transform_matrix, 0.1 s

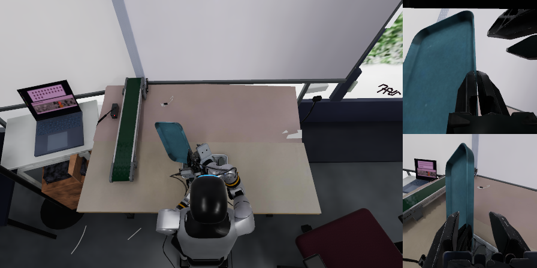R 316 54 249, 80 56 -22, 57 -82 -1, 39. L 322 73 195, 87 17 46, 0 -94 34, 3. Camera -193 7 1189, 53 1 -85, 2 -100 -1
right matrix: 0.189 0.571 0.799 0.316 0.114 -0.821 0.560 0.054 0.975 -0.015 -0.220 0.249; gripper: 0.039
left matrix: -0.494 0.000 0.870 0.322 0.298 -0.940 0.169 0.073 0.817 0.342 0.464 0.195; gripper: 0.003

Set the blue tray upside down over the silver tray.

left matrix: -0.500 -0.021 0.866 0.319 0.315 -0.936 0.159 0.068 0.807 0.352 0.475 0.201; gripper: 0.000
